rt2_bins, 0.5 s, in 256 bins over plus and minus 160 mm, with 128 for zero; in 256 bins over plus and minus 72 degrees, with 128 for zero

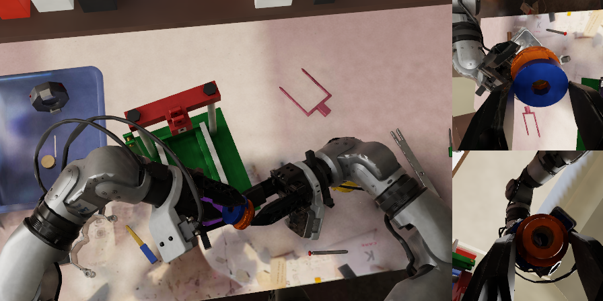R 214 -19 193, -41 89 17, -55 -40 74, 44. L 222 9 205, -22 -78 -58, -21 62 -76, 44. Camera 107 22 899, 27 -3 -96, -9 -100 0

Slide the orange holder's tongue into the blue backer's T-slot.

0 128 128 128 128 128 128 254 124 126 132 127 127 128 255
